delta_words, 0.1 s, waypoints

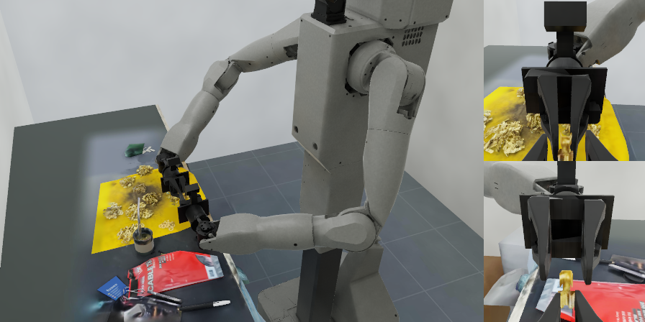R -201 968 1201, 41 0 -91, -91 0 -41, 10. L -190 949 1179, -41 0 91, 91 0 41, 26. Base. Camera 1138, 0 57 83, 100 0 0

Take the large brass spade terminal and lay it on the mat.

R right 0 tipaway 0 close 10 L left 1 up 1 away 3 tipright 1 open 1 B500500500
